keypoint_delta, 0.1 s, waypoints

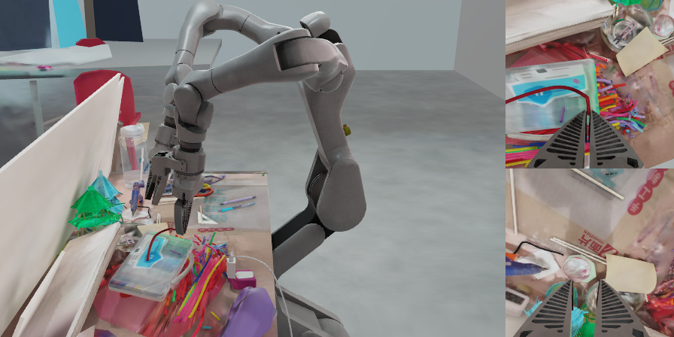R -321 741 1755, -29 94 -19, 54 -1 -84, 44. L -191 701 1444, -13 99 8, 31 -4 95, 5. Base. Camera 845, 0 34 94, 100 0 0

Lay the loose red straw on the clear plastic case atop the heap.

R499500500498500503503500495 L495520494500500497503500505 B500500501
